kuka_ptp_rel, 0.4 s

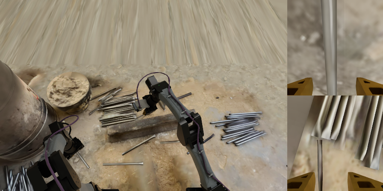R joints 26 151 138 -71 -30 -91, 439 42 46, -14 49 -86, 89 44 11, 29. L joints 33 96 49 -43 0 -10, 217 401 21, 0 1 -100, 68 -73 0, 40. Camera 30 56 937, 50 -2 -87, -2 -100 1

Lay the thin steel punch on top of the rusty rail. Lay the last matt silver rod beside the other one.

R: PTP_REL {A1 0.00, A2 -0.68, A3 -1.05, A4 0.69, A5 0.01, A6 0.22}
R: GRIP(28.6)
L: PTP_REL {A1 -0.18, A2 0.01, A3 0.02, A4 0.12, A5 0.00, A6 -0.15}
L: GRIP(39.9)
